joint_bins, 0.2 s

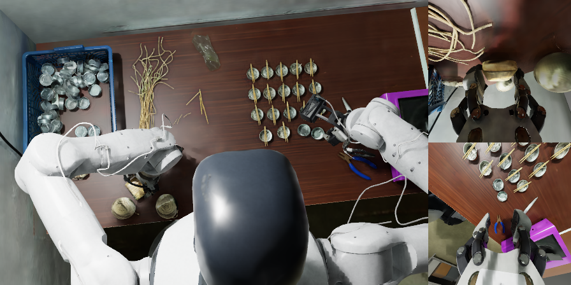R joints -63 -9 50 -119 -22 -13 63, 326 -311 138, 17 20 -97, 77 -64 0, 46. L joints 2 -62 40 -98 1 18 -67, 239 234 23, -24 33 -91, -82 -58 1, 62. Camera 75 36 1562, 17 -2 -99, -11 -99 0

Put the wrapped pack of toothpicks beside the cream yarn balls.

128 128 128 128 128 128 128 98 131 126 128 131 128 127 129 107
